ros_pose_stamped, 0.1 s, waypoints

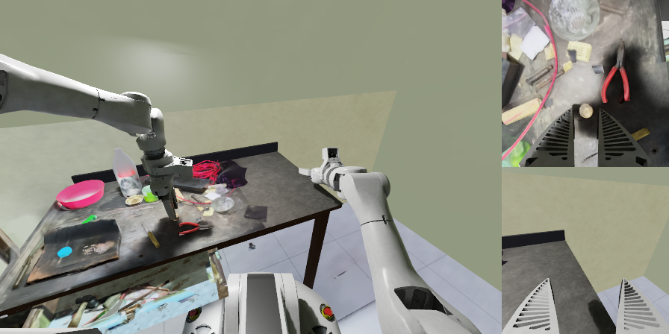R 515 -245 94, 91 -2 -42, -2 -100 1, 119. L 321 308 43, 10 1 -100, -98 -19 -10, 43. Base. Camera -239 23 527, 88 1 -48, 0 -100 -1
right_pose: {position: {x: 0.5152, y: -0.2446, z: 0.0936}, orientation: {x: 0.841, y: -0.003, z: 0.541, w: 0.009}}
right_gripper: {position: 0.1190}
left_pose: {position: {x: 0.3214, y: 0.3078, z: 0.0428}, orientation: {x: -0.771, y: 0.635, z: -0.034, w: 0.036}}
left_gripper: {position: 0.0427}
base: {forward: 0.0000, left: 0.0000, turn_left: 0.000}

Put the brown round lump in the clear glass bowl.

right_pose: {position: {x: 0.5152, y: -0.2446, z: 0.0937}, orientation: {x: 0.842, y: -0.003, z: 0.540, w: 0.009}}
left_pose: {position: {x: 0.3211, y: 0.3097, z: 0.0327}, orientation: {x: -0.769, y: 0.638, z: -0.035, w: 0.033}}
left_gripper: {position: 0.0444}
base: {forward: -0.0003, left: 0.0001, turn_left: 0.001}
